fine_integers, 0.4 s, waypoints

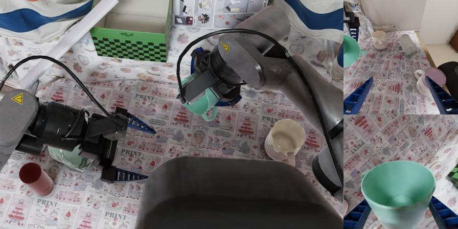R 513 -42 165, 14 23 -96, 71 65 26, 87. L 334 84 184, -7 -90 -43, -100 7 2, 100. Camera 24 14 1040, 43 2 -90, 5 -100 0
51329,-4208,16530,12201,28212,4211,8687,33386,8416,18404,14703,-15616,9035,9985

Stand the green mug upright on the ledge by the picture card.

54887,-239,19527,19520,24569,14338,4664,33382,8414,18404,14692,-15612,9030,10100
